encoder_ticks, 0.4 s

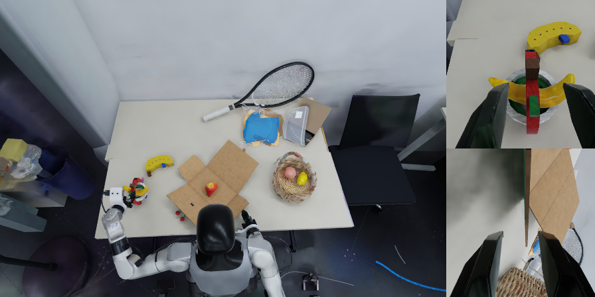R joints 36 -15 13 -50 -91 -5 26, 186 -118 50, 85 20 -48, 42 27 87, 28. L joints 10 73 52 1 -52 51 -36, 279 382 167, 86 -8 -51, -9 -100 0, 44. Camera -118 -13 1174, 50 -2 -86, -5 -100 -1
2457,1872,2193,1475,1011,1990,2339,28,2163,2878,2639,2062,1461,2632,1636,44

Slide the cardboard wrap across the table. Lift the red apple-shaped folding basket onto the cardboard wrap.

2486,1892,2240,1468,905,1988,2295,26,2163,2878,2639,2064,1461,2630,1636,44
